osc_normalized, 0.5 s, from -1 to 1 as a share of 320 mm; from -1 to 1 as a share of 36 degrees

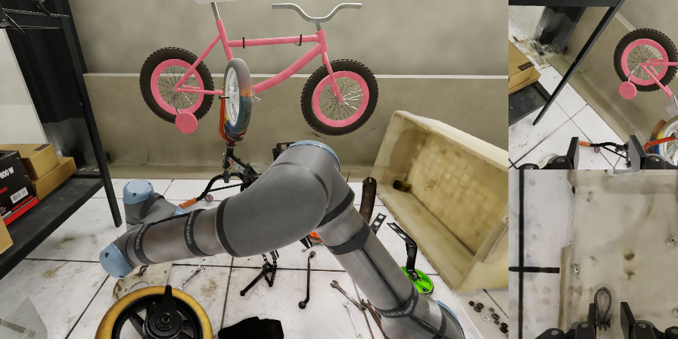R 554 245 44, 16 16 -97, -19 -96 -19, 25. L 444 283 736, 84 4 -55, 38 -76 52, 48. Camera -127 -11 705, 88 -15 -45, -17 -99 0

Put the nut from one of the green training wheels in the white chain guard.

[-0.100, -0.224, 0.173, -0.060, 0.052, 0.035, 0.42, 0.000, 0.000, 0.000, 0.000, 0.000, 0.000, -0.10]
